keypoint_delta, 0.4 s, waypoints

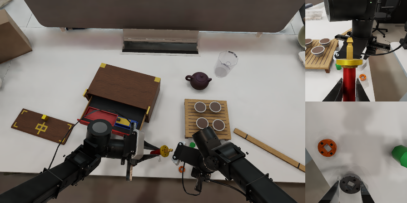R 165 721 97, -8 100 4, 39 -1 92, 28. L 11 614 123, 97 26 -3, -3 0 -100, 16. Camera 750, 0 90 44, 100 0 0

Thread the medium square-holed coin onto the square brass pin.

R500498499511500525489500473 L500500500500500516499500484
